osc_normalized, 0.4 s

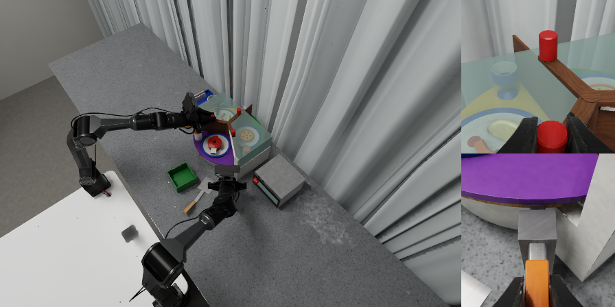R 423 -121 88, 47 58 -67, 77 -64 -1, 12. L 516 91 205, 89 -34 -30, -36 -93 0, 18. Camera 111 -516 1065, 34 41 -84, 77 -64 0

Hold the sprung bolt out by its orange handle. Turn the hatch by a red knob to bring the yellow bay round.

[0.000, 0.000, 0.000, 0.000, 0.000, 0.000, 0.88, -0.057, -0.122, 0.003, 0.014, -0.006, 0.045, 1.00]
